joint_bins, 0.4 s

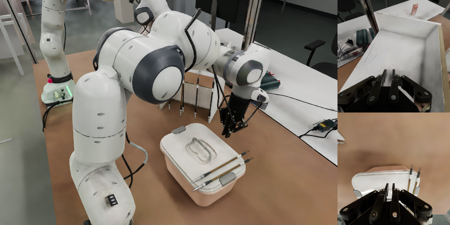R joints 6 11 5 -111 0 107 6, 509 -429 227, -26 -5 -96, 9 -100 2, 16. L joints -9 20 -31 -101 19 148 -13, 630 93 333, 42 -30 -86, -56 -83 1, 23. Camera -12 -938 878, 36 70 -62, 89 -46 -1

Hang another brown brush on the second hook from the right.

120 152 122 159 126 92 116 46 128 128 128 128 128 128 128 67
